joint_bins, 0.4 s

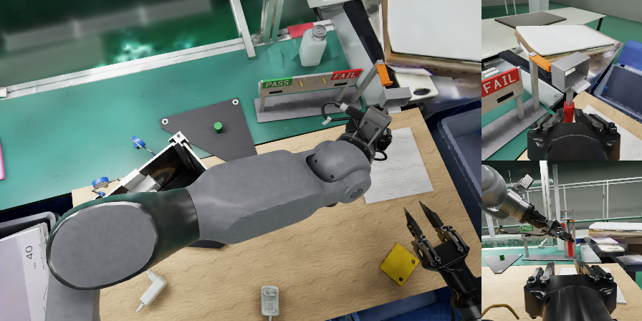R joints -147 -10 77 109 77 32 -2, 534 -219 116, 81 58 -9, 58 -81 -4, 37. L joints 142 78 -97 -74 -129 10 -28, 726 -126 113, 69 -41 -59, -43 -90 12, 18. Camera 363 114 768, 28 7 -96, 23 -97 0

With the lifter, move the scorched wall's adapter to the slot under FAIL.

128 128 128 128 128 128 127 106 138 107 110 126 120 153 173 0
